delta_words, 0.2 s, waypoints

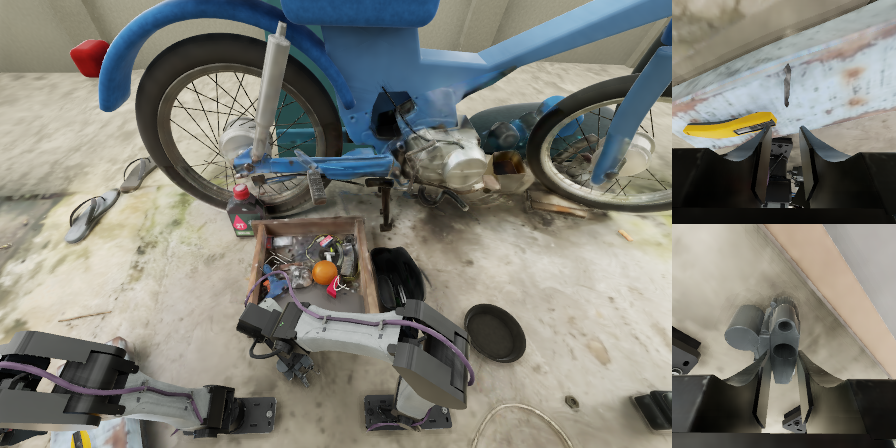R -76 750 213, -14 96 26, 67 -10 74, 26. L -543 668 59, -3 100 -3, -16 2 99, 29. Camera 820, 2 76 65, 100 -3 0

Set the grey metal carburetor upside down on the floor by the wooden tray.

R right 2 down 1 near 1 tipright 1 open 15 L left 2 down 17 away 1 tipright 1 close 1
